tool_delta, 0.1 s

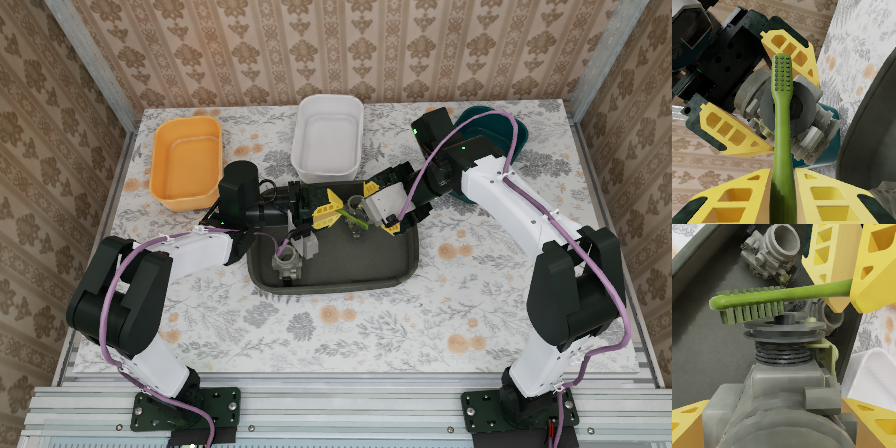R 44 771 480, -68 73 6, -47 -49 73, 59. L -34 761 477, 99 12 11, -9 96 -26, 12. Camera 956, -4 86 50, 100 5 0

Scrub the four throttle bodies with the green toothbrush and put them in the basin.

R500500500500500500459 L487492487503495504488
